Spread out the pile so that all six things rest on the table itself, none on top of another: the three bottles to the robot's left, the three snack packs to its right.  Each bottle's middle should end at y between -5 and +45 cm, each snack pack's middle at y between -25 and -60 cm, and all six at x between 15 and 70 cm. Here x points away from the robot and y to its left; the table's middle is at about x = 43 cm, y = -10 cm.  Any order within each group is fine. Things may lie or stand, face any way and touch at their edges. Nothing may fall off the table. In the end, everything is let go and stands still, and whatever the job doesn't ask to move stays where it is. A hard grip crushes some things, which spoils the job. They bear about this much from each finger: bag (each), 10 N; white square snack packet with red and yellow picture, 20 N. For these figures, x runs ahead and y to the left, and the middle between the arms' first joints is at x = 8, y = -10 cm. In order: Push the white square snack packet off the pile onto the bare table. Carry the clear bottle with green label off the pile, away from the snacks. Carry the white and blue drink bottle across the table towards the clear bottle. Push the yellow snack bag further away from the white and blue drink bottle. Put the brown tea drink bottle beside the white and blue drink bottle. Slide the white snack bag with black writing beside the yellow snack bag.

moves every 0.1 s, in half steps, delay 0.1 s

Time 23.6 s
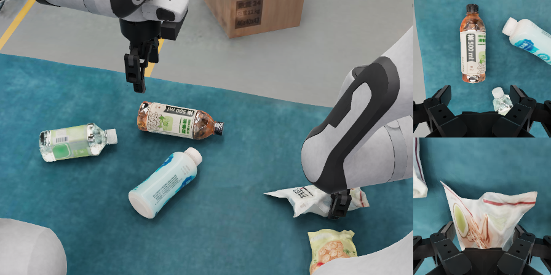C549 R568705386500600499487500401078e571548328 L472663431500600500479500402085e440541333

R513498494500500500506
R504496499
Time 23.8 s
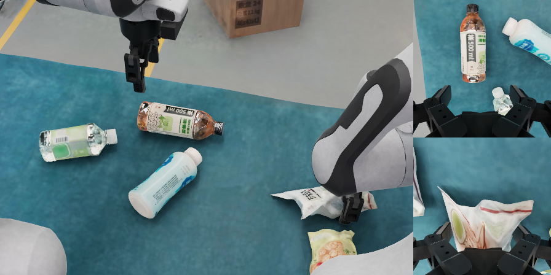C549 R571706385500600499486499401085e572548327 L472663431500600500479500402085e440541333

hold
hold
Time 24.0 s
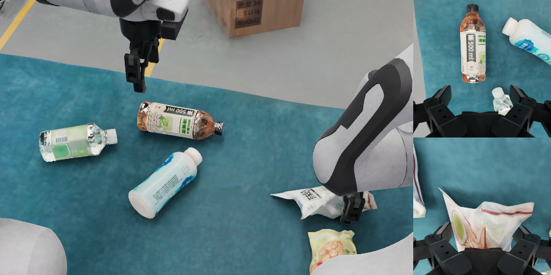C549 R572705385500600499486500401085e572548327 L472663431500600500479500402085e440541333

hold
hold
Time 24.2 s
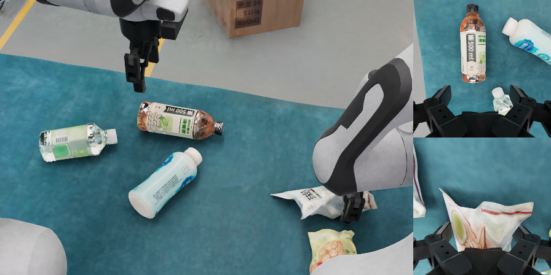C549 R572705385500600499486500401085e572548327 L472663431500600500479500402085e440541333

hold
hold
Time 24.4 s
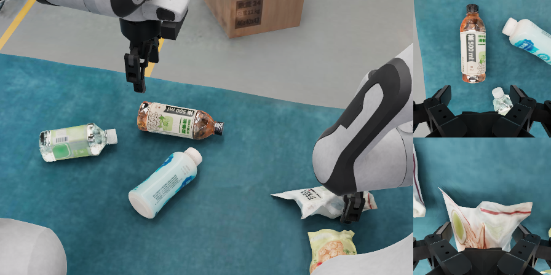C549 R572705385500600500486500401085e572547326 L472663431500600500479500402085e440541333

hold
R494494499
R486488500
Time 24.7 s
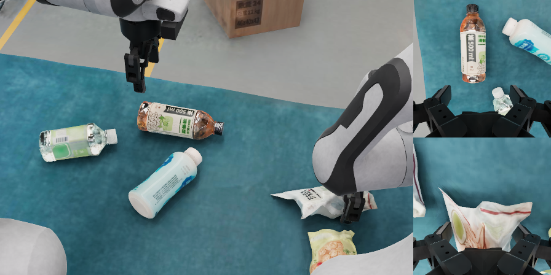C549 R572705385500600500486500401085e572547326 L472663431500600500479500402085e440541333

R478460500
R476436500
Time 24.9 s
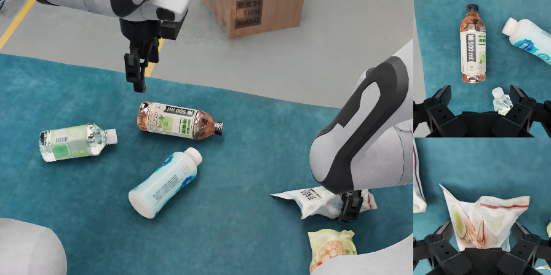C549 R570704385500600500486500401085e571547325 L472663431500600500479500402085e440541333

R489404498
R499390496
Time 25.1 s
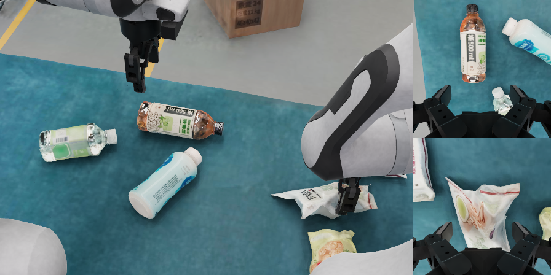C549 R568695385501600500486500401085e566542317 L472663431500600500479500402085e440541333

R527390494
R547396492
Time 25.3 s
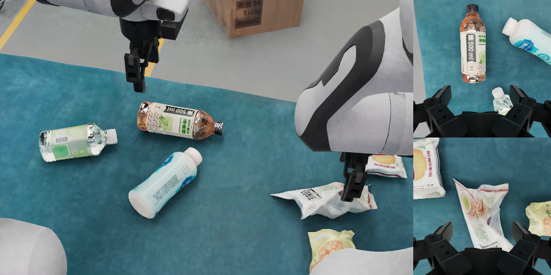C549 R568686385501600500486500401085e560538308 L472663431500600500479500402085e440541333

R567418491
R572428492
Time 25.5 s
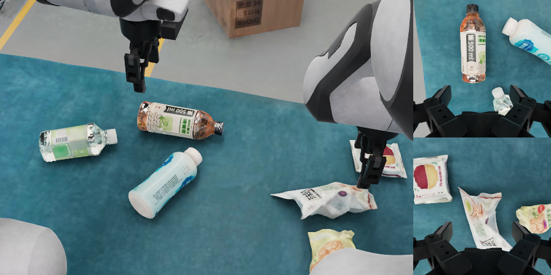C549 R574672384501600500486500401085e553536296 L472663431500600500479500402085e440541333

R550454494
R530470497
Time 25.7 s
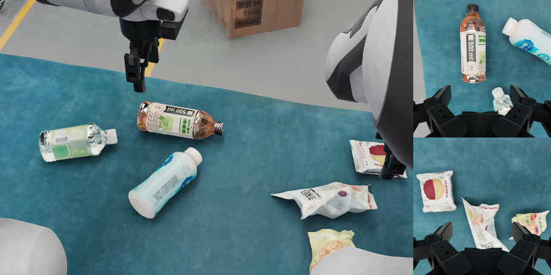C549 R580667383500600500486500401085e551536292 L472663431500600500479500402085e440541333

R508492499
R504498499
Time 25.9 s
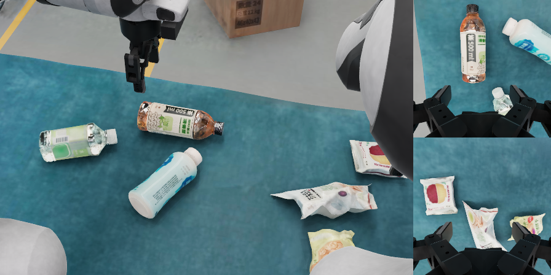C549 R583663383500600500486500401085e550536290 L472663431500600500479500402085e440541333

hold
hold
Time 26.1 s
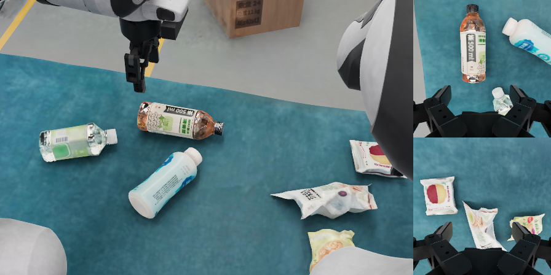C549 R584663383500600500486500401085e550536290 L472663431500600500479500402085e440541333

hold
hold
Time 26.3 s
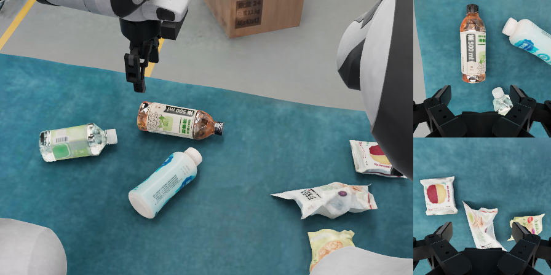C549 R584663383500600500486500401085e550536290 L472663431500600500479500402085e440541333

hold
hold
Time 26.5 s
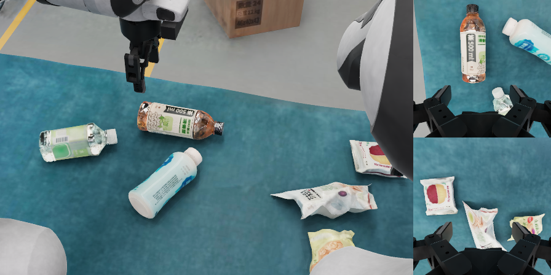C549 R584663383500600500486500401085e550536290 L472663431500600500479500402085e440541333

hold
hold
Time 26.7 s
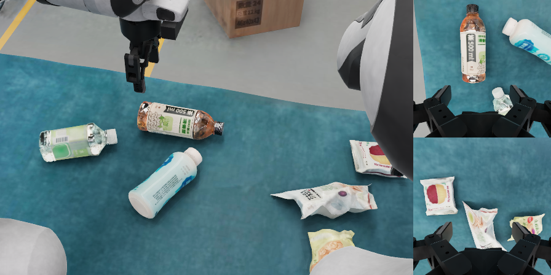C549 R584663383500600500486500401085e550536290 L472663431500600500479500402085e440541333

hold
hold
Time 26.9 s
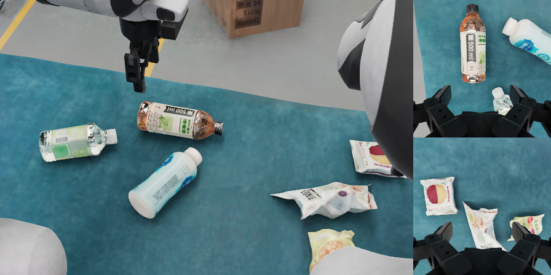C549 R584663383500600500486500401085e550536290 L472663431500600500479500402085e440541333

hold
hold
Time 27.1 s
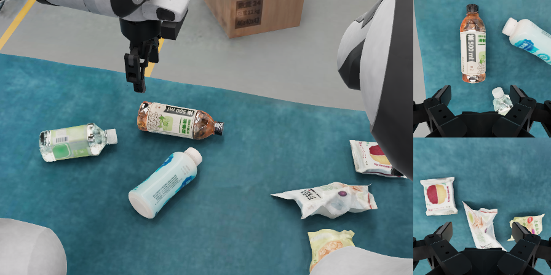C549 R584663383500600500486500401085e550536290 L472663431500600500479500402085e440541333

done
